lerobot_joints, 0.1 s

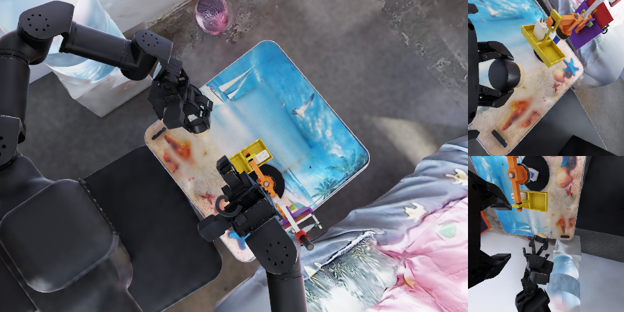R joints -71 -62 80 -121 23 -30 45, 369 -69 360, 16 60 -78, -8 80 60, 77. L joints -66 53 -104 -95 11 -11 -42, 388 110 161, -8 -59 -80, -80 52 -31, 53. Camera 313 -153 1497, 7 9 -99, 78 -62 0
{"right_j1.pos": -70.6, "right_j2.pos": -62.4, "right_j3.pos": 79.9, "right_j4.pos": -121.1, "right_j5.pos": 22.7, "right_j6.pos": -29.5, "right_j7.pos": 44.9, "right_grip.pos": 73, "left_j1.pos": -66.5, "left_j2.pos": 53.3, "left_j3.pos": -103.6, "left_j4.pos": -94.8, "left_j5.pos": 10.6, "left_j6.pos": -10.9, "left_j7.pos": -42.0, "left_grip.pos": 50}

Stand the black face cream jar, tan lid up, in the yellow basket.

{"right_j1.pos": -68.9, "right_j2.pos": -64.9, "right_j3.pos": 79.5, "right_j4.pos": -124.8, "right_j5.pos": 24.8, "right_j6.pos": -27.5, "right_j7.pos": 41.1, "right_grip.pos": 74, "left_j1.pos": -65.7, "left_j2.pos": 53.5, "left_j3.pos": -102.9, "left_j4.pos": -93.3, "left_j5.pos": 12.7, "left_j6.pos": -14.0, "left_j7.pos": -41.7, "left_grip.pos": 11}
